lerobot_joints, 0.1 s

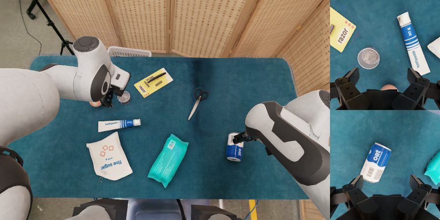R joints -16 -16 0 -158 15 134 93, 345 -315 160, -6 21 -98, -26 94 22, 85. L joints -4 9 0 -135 0 144 56, 509 215 127, 0 0 -100, -97 25 0, 85. Camera 169 -20 866, 36 2 -93, 6 -100 0
{"right_j1.pos": -15.7, "right_j2.pos": -15.9, "right_j3.pos": -0.3, "right_j4.pos": -157.9, "right_j5.pos": 14.9, "right_j6.pos": 134.1, "right_j7.pos": 92.6, "right_grip.pos": 100, "left_j1.pos": -4.5, "left_j2.pos": 8.9, "left_j3.pos": 0.3, "left_j4.pos": -135.2, "left_j5.pos": -0.1, "left_j6.pos": 144.2, "left_j7.pos": 55.8, "left_grip.pos": 100}

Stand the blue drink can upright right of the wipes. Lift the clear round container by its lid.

{"right_j1.pos": -16.6, "right_j2.pos": -11.1, "right_j3.pos": -2.2, "right_j4.pos": -158.9, "right_j5.pos": 21.9, "right_j6.pos": 140.1, "right_j7.pos": 96.6, "right_grip.pos": 100, "left_j1.pos": -4.6, "left_j2.pos": 15.2, "left_j3.pos": 0.0, "left_j4.pos": -130.1, "left_j5.pos": 0.0, "left_j6.pos": 145.3, "left_j7.pos": 56.8, "left_grip.pos": 100}
